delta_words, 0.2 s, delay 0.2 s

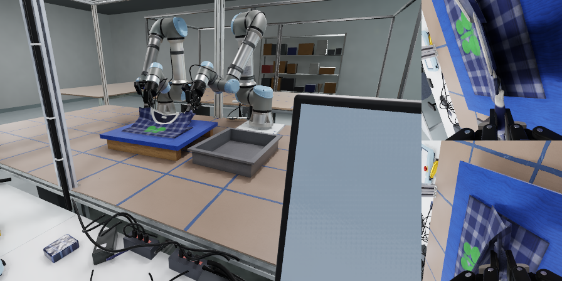R -352 256 1299, -7 70 -71, 2 71 70, 12. L -108 242 1211, -28 67 -69, 49 71 50, 12. Camera 411, 0 31 95, 100 0 0

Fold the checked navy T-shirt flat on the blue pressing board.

R right 2 down 12 away 4 tipnear 3 tipleft 1 close 12 L right 2 down 14 away 6 tipnear 3 tipleft 1 close 12
